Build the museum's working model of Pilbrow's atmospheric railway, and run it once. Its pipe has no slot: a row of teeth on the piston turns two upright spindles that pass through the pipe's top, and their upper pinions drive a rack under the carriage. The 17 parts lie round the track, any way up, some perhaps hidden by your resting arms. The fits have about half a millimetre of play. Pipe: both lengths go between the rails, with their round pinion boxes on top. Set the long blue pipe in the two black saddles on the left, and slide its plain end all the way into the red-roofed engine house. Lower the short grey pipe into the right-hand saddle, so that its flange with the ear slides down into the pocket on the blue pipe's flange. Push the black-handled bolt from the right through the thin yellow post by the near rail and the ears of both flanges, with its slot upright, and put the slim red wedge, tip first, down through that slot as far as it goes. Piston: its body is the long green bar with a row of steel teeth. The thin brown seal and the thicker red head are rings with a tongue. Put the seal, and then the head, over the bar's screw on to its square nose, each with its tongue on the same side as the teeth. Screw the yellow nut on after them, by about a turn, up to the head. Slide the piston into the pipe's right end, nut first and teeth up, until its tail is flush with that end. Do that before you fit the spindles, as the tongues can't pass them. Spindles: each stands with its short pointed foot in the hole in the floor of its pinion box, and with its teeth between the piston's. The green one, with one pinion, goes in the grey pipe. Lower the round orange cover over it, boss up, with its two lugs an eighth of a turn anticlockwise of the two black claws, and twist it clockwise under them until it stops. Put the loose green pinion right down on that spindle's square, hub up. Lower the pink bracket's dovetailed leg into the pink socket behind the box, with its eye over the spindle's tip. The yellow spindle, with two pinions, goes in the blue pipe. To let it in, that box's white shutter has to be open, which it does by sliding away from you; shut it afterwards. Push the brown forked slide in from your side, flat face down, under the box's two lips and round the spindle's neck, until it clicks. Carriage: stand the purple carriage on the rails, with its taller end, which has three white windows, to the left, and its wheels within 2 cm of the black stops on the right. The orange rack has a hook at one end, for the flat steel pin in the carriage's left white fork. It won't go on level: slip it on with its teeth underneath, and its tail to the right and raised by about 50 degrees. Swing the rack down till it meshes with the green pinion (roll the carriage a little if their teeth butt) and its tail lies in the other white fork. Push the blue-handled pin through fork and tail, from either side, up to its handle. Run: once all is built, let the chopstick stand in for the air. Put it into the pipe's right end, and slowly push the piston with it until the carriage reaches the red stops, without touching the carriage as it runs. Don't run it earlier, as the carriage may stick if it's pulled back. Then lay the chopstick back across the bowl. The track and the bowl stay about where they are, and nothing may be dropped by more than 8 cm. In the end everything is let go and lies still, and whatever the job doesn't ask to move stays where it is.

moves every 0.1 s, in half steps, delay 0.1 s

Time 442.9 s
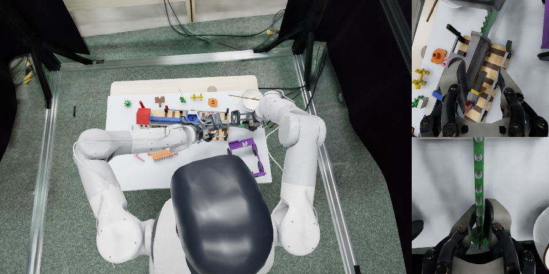C570 R556804374473596500506501600008e577684321 L518783364565563542533527410043e418696312

R500500500500500500492
hold
R499496501
hold
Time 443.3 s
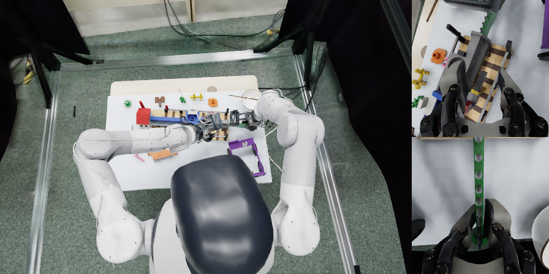C570 R556804374474597500506502600008e575683321 L518783364565563542533527410043e418696312

hold
R506500500
R511500499
R510500498
R507500498
hold
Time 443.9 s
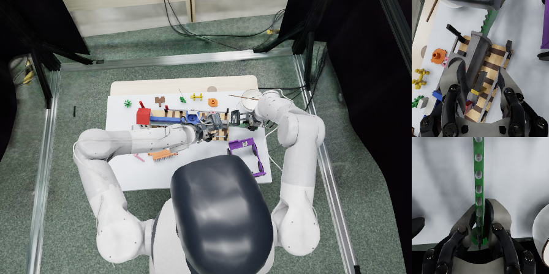C570 R557804374474597500506502600008e576683321 L518783364565563542533527410043e418696312

hold
R501498499
R499496499503500500492
R492496501
R486498498
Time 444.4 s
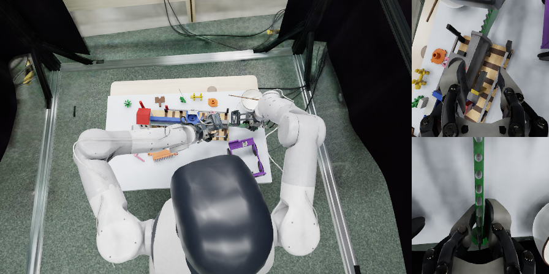C570 R557803373475597501506501600008e576682321 L518783364565563542533527410043e418696312

R484498500
R483498501
R480498501
R482498500
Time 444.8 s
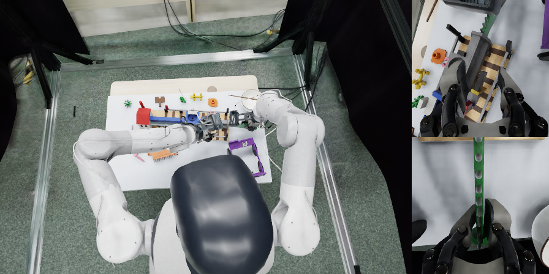C570 R555803373475597501506500600008e575682321 L518783364565563542533527410043e418696312

R482500500
R480500501
R480500501
R482500503
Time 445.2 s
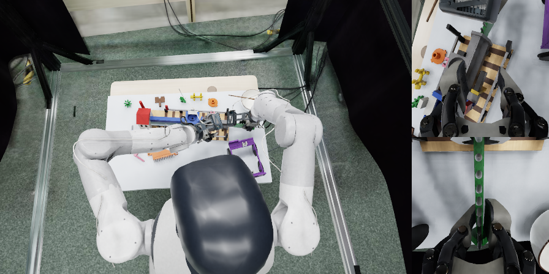C570 R552803373475597501506500600008e573682321 L518783364565563542533527410043e418696312

R480500501
R483498501
R483498501
R482500500
